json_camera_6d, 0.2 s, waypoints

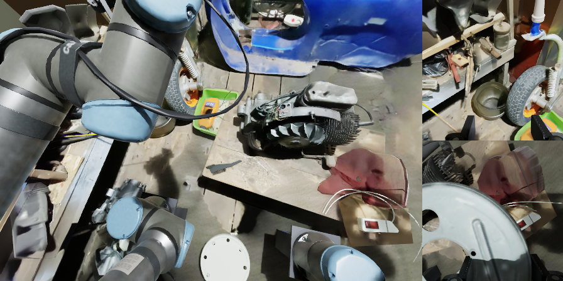R 610 80 268, -6 25 97, 80 59 -11, 60. L -169 -208 436, -41 -23 88, 75 -64 18, 62. Camera 850, -11 -38 -92
{"right": {"position": [0.610, 0.080, 0.268], "rotation": [0.597, -0.767, 0.236, 0.800, 0.590, -0.107], "gripper": 0.060}, "left": {"position": [-0.169, -0.208, 0.436], "rotation": [-0.521, -0.737, -0.432, 0.749, -0.637, 0.183], "gripper": 0.062}}

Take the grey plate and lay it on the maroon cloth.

{"right": {"position": [0.612, 0.079, 0.271], "rotation": [0.594, -0.768, 0.240, 0.802, 0.588, -0.107], "gripper": 0.046}, "left": {"position": [-0.169, -0.208, 0.435], "rotation": [-0.522, -0.737, -0.430, 0.751, -0.636, 0.180], "gripper": 0.062}}
